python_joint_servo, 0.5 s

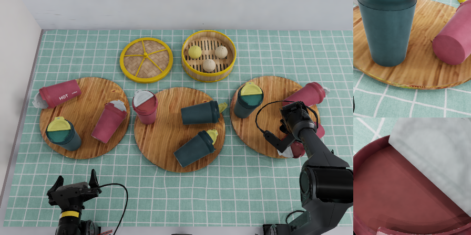R joints -4 103 -62 -27 60 -117, 305 -407 74, -7 -39 -92, 77 57 -30, 77. L joints 7 -2 2 2 28 -7, 164 332 105, 91 15 -40, 19 -98 7, 100. Camera 6 1 969, 39 2 -92, 2 -100 -1
right.servo_j([-0.071, 1.798, -1.089, -0.475, 1.046, -2.039])
right.gripper.move(0.077)
left.servo_j([0.115, -0.029, 0.031, 0.038, 0.496, -0.121])
left.gripper.move(0.100)

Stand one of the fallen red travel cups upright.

right.servo_j([-0.108, 1.705, -1.116, -0.570, 0.843, -1.703])
right.gripper.move(0.066)
